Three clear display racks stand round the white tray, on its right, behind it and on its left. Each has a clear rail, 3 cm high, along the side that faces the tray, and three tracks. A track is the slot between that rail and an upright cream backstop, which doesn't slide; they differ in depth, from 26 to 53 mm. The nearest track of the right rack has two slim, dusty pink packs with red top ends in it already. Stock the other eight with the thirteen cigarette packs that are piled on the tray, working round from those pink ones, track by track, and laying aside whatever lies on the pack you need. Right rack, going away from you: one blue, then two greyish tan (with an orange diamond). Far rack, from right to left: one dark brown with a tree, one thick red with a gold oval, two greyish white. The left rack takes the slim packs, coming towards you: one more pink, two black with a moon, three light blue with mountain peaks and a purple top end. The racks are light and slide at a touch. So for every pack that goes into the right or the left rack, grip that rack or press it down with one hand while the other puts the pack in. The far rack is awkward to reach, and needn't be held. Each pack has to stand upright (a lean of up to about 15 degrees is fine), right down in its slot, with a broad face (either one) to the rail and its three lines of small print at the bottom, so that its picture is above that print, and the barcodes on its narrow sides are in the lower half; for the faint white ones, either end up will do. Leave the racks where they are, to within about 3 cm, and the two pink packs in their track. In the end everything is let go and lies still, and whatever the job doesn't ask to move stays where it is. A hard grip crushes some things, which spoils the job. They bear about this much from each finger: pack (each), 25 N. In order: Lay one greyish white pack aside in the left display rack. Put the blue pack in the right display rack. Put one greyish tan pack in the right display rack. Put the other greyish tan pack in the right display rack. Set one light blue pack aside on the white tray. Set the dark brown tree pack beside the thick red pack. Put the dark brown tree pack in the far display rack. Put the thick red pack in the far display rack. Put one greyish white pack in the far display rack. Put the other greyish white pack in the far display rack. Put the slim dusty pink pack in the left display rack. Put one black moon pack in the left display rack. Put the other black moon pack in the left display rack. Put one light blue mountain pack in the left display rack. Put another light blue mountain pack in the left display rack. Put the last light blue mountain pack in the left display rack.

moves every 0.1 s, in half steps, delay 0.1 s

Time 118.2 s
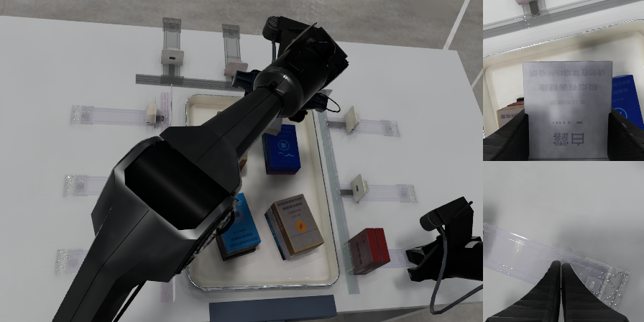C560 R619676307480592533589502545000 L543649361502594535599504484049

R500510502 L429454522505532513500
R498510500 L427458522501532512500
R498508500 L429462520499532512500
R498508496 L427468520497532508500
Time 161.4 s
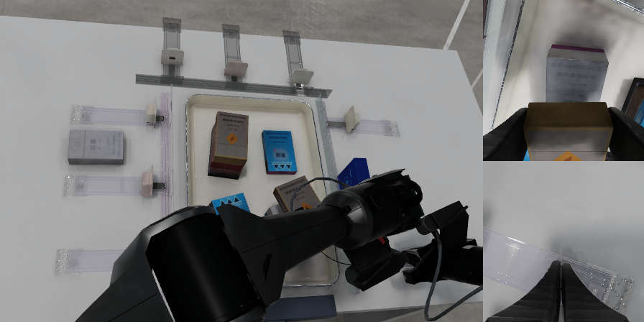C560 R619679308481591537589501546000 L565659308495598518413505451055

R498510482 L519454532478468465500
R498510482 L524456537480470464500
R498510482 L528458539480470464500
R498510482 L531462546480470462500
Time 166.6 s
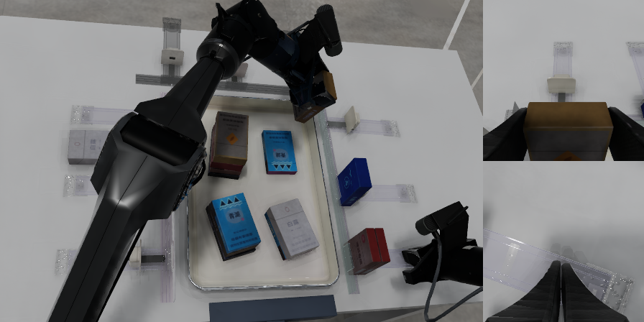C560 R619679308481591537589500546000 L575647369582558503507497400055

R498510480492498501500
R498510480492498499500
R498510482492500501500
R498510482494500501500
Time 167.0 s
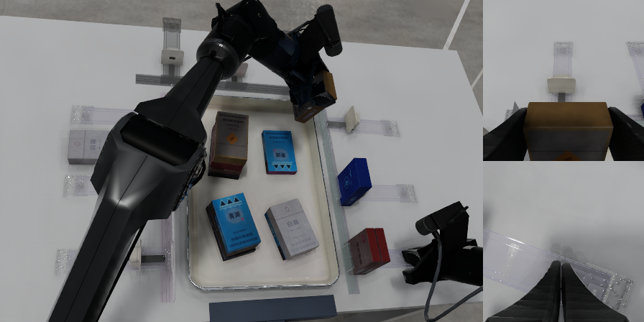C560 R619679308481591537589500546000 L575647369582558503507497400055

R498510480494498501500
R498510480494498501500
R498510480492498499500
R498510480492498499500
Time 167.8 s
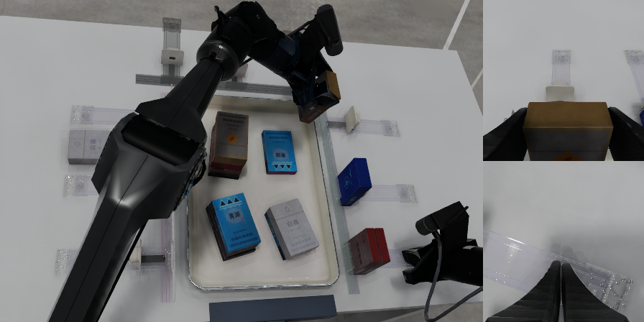C560 R619679308481591537589500546000 L578646369585552502506495400055

R498510480492498501500 L554502504505502456500
R498510480492500501500 L556500506505500454500
R498510480492498501500 L545498509506496460500
R498510482494498501500 L535500510506494468500
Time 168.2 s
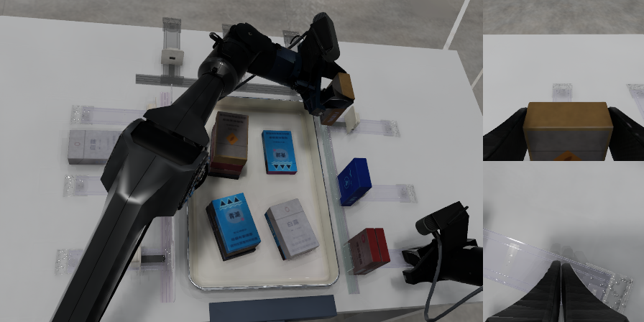C560 R619679308481591537589500546000 L585647371595531503505495400055

R496510479494498501500 L532508506506496483500
R498510480494498501500 L532518504503498494500
R498510480492500501500 L526528499502500502500
R498510480492498501500 L521530496501502506500
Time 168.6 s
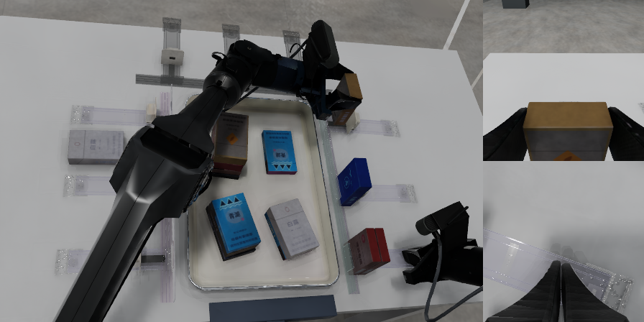C560 R619679308481591537589500546000 L589648373598521507508496400055

R496510479492500501500 L519532496501502508500
R496510479494498501500 L520530498501502508500
R496510481494498501500 L519524496501500506500
R496510479492498501500 L519520496
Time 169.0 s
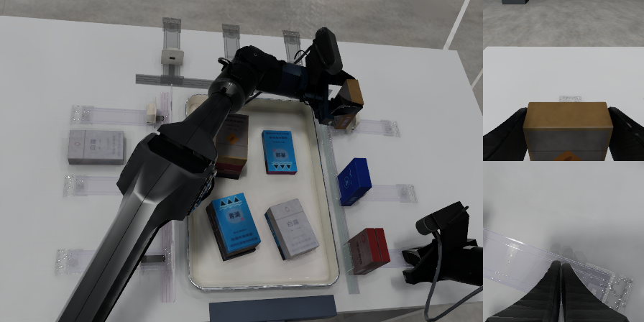C560 R619679308481591537589500546000 L592653373597523507508496400055

R498510480492498501500 L517518496502502504500
R496510479492500501500 L517518496
R496510479492498501500 L515516496501502506500
R496510479492498501500 L511516493501502506500
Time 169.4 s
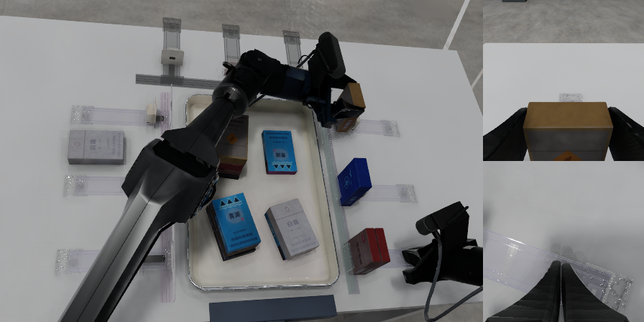C560 R619679308481591537589500545000 L594655373597524507508496400055

R496510481494498501500 L509516495501502506500
R496510479494498501500 L507512495
R496510479494498501500 L507508495
R498510480492498501500 L507506495
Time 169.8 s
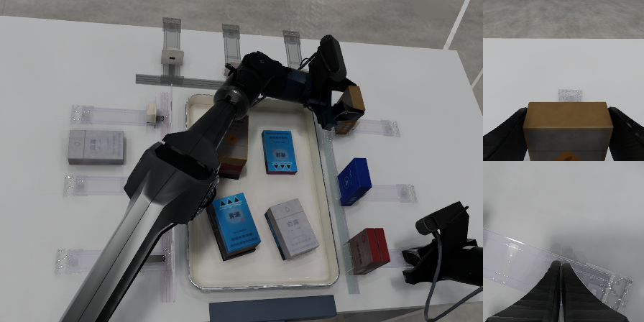C560 R619679308481591537589500545000 L594657373597525506507496400055

R498510480492498501500 L507504495
R496510479492498501500 L505504494
R496510479492498501500 L505504494
R496510479492498501500 L504504496
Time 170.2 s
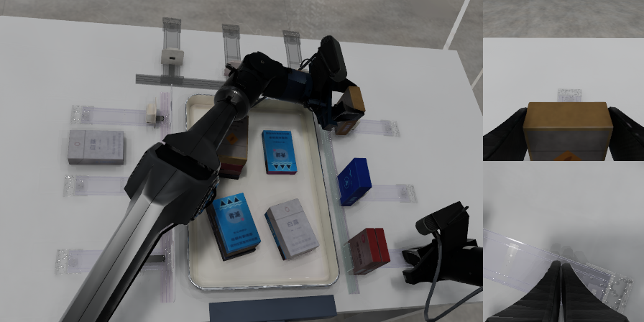C560 R619679308481591537589500545000 L595657373596526506507496400055

R496510479492498501500 L502502498
R496510481494498501500 L502502496
R496510479494498501500
R496510479492498501500
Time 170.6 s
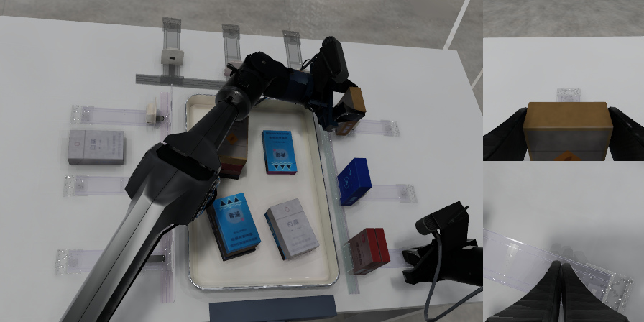C560 R619679308481591537589500545000 L595657373596526506507497400055

R498510480492498501500
R496510479492498501500
R496510479492498501500 L500506500
R496510479492498501500 L500512500
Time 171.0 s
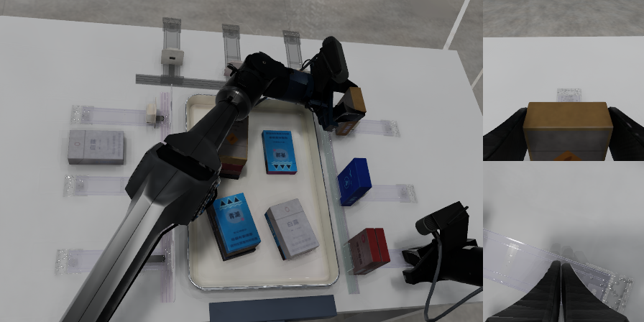C560 R619679308481591537589500546000 L595657373596527506507497400055

R496510479492498501500 L500510500498500500529
R496510479494498501500 L500510498500500500528
R496510479494498501500 L500508500500500500517
R496510479492498501500 L498504502
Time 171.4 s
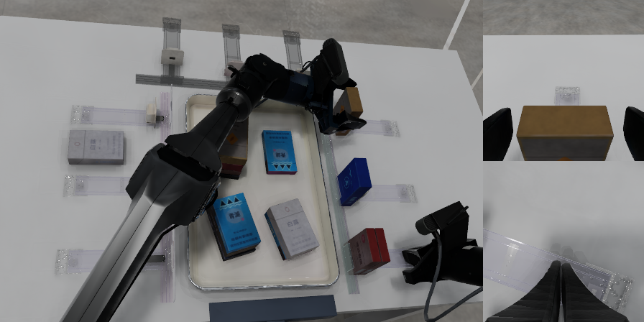C560 R619679308481591537589500545000 L595659372596527505507497400081

R498510480492498501500 L498496504
R496510479492498501500 L497496506
R496510479492498501500 L498498504
R496510479494498501500 L483490504
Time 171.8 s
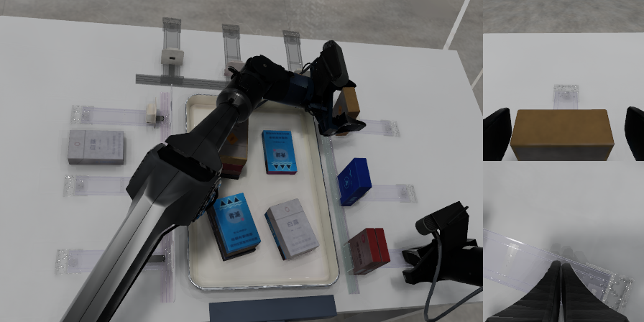C560 R619679308481591537589500545000 L595659372596527505507497400083

R496510479492498501500 L470482503
R496510479492498501500 L450464496507500507500
R496510479492498501500 L434442495517502512500
R496510479494498501500 L440436493528506519500
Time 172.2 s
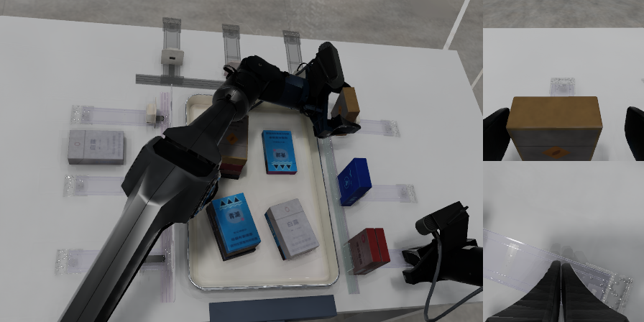C560 R619679308481591537589500545000 L592658370595530505506497400083

R496510479494498501500 L453442491535508526500
R496510479492498501500 L467456488539510533495
R496512479492498501500 L473468487538510535495
R496510479492500501500 L477472487538510536500
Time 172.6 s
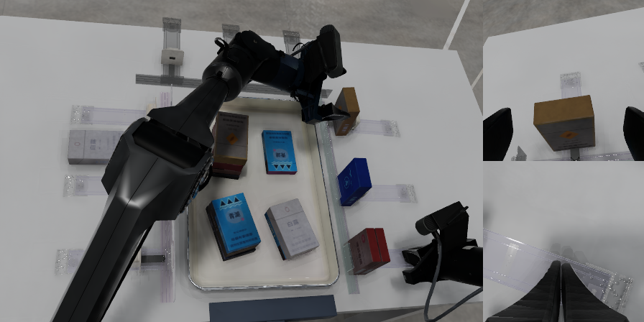C560 R619679308481591537589500546000 L584649370591541508501516401079

R496510479492498501500 L479474486538510536500
R498510480492498501500 L480476484538512536500
R496510479494498501500 L480478484536512536500
R496510479492498501500 L476482481536512536500
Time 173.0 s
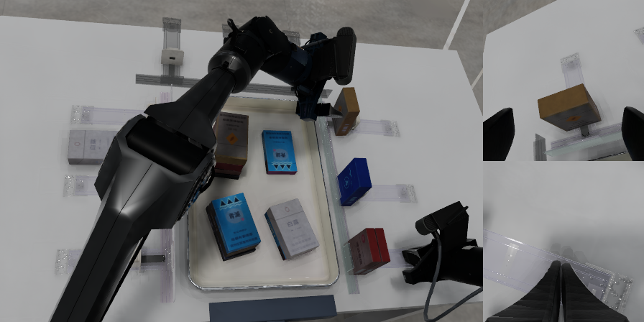C560 R619679308481591537589500545000 L581646367582556511489535407078

R496510479492498501500 L474486479536514536500
R496510479492498501500 L473490475534516538500
R496510479492498501500 L473494473532516538500
R496510479492498501500 L469500468530518540500
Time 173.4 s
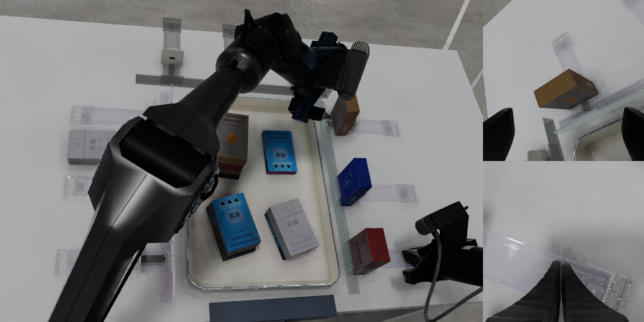C560 R619679308481591537589500545000 L577645363571569516473548416078

R496510479494498501500 L466504466530518540500
R496510479494498501500 L462508464528520541500
R496510479492498501500 L460510463526522541500
R496510479492498501500 L456512463524522541500
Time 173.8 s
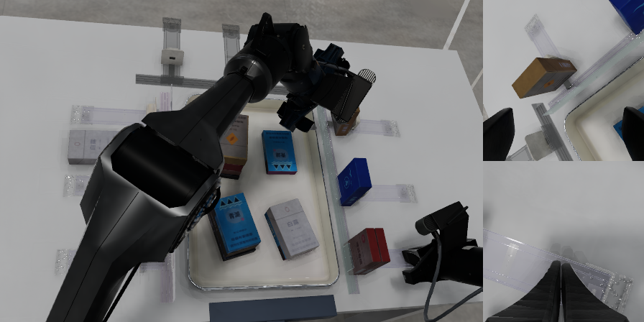C560 R619679308481591537589500546000 L572647356557580519453551428078

R496510479492498501500 L452514460524522541500
R496510479492498501500 L450514462524524541500
R496510479492498501500 L448512464524524541500
R496510479492498501500 L444510465524526541500
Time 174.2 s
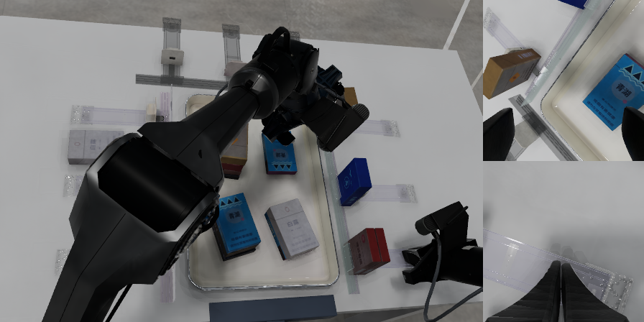C560 R619679308481591537589500546000 L564650349541589522433546441078

R496510479492498503500 L441510467524526541500
R496510479494498503500 L439508471526526541500
R496510479494498501500 L439506473526526541500
R496510479492498501500 L438504475526528539500
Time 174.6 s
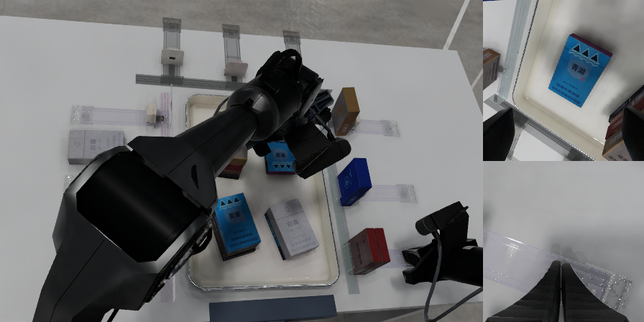C560 R619679308481591537589500546000 L554653343524593527417534457078

R496510479492498501500 L438502477526528539500
R498510480492498501500 L440500479524530539500
R496510479492498501500 L442500481524530537500
R496510479492498501500 L459498489517522526500
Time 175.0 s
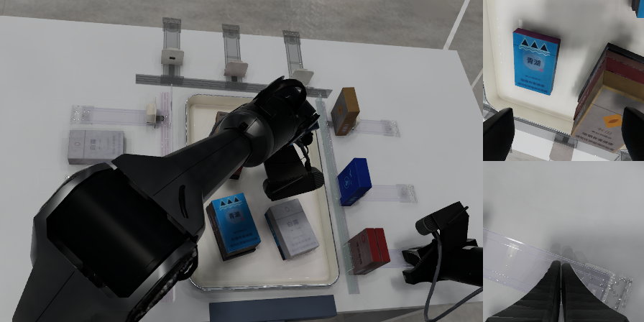C560 R619679308481591537589500546000 L544655338510593535406520474078

R496510479492498501500 L465500492518520522500
R496510479492498501500 L467500492518520522500
R496510479492498501500 L467502492518522522500
R496510479492498501500 L476498495512514515500
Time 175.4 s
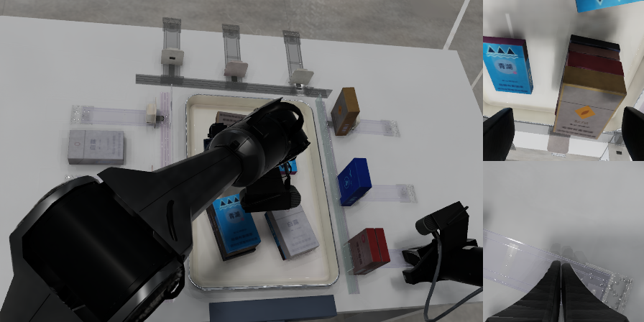C560 R619679308481591537589500545000 L537656336502591542401508487078

R496510479492498501500 L484502500509510511500
R496510479492498501500 L488506501507508507500
R496510479492498501500 L488510501507510507500
R496510479494498501500 L488510501507510507500
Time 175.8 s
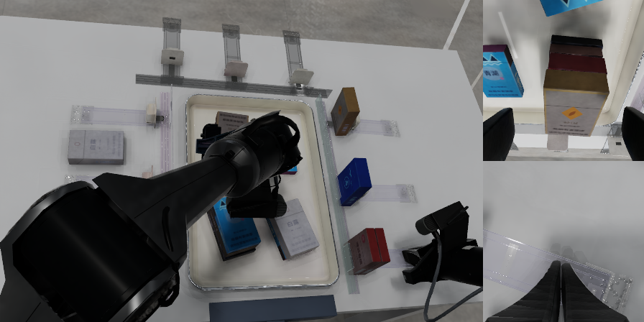C560 R619679308481591537589500545000 L534657336499589545400503494078

R496510479494498501500 L488508503507508509500
R496510479492498501500 L488508503507508509500
R496510479492498501500 L490504503505506507500
R496510479492498501500 L494502501506504503500
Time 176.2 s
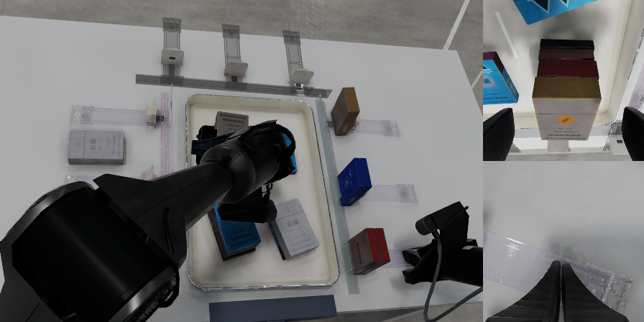C560 R619679308481591537589500545000 L532659336498588547400499498078

R496510479492498501500
R496510479492498501500
R496510479492498501500 L498496500
R496510479494498501500 L498496500
